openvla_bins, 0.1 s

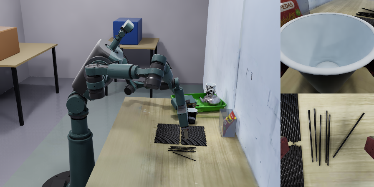R 242 204 1673, 20 93 31, -12 34 -93, 86. L 326 127 2033, 34 62 -70, -93 13 -34, 67. Base. Camera 881, 0 -94 -34

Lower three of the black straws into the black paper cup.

129 136 131 128 128 134 255 128 128 128 128 128 128 197 128 128 128
